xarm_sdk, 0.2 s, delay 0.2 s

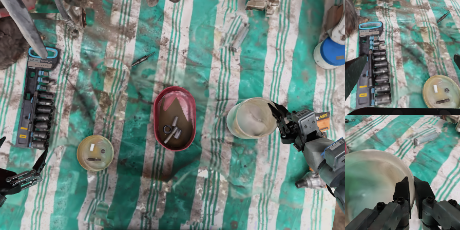R 393 -271 134, 69 36 -63, 52 -85 7, 7. L 293 328 218, 77 -22 -60, -25 -97 3, 101. Camera 299 1 856, 9 -1 -100, 0 -100 1
right.set_servo_cartesian([392.7, -271.3, 134.5, 173.5, -51.0, 36.2])
right.set_gripper_position(62)
left.set_servo_cartesian([292.6, 327.5, 218.4, 177.3, -53.3, -12.5])
left.set_gripper_position(850)

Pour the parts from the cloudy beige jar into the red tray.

right.set_servo_cartesian([393.5, -273.9, 122.7, 174.6, -51.0, 34.4])
right.set_gripper_position(0)
